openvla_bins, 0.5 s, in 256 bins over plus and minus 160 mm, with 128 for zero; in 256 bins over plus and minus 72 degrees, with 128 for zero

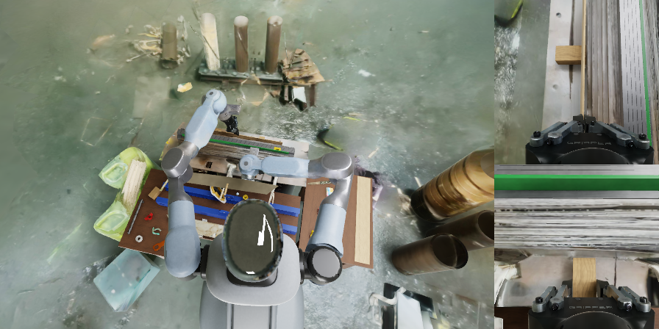R 39 36 1386, 9 11 99, 98 17 -11, 32. L -49 -163 1404, 31 41 86, -21 91 -36, 3. Camera 1794, -2 -47 -88

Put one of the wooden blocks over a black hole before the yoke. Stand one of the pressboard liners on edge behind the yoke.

128 127 128 129 128 128 107 128 128 128 128 128 129 44
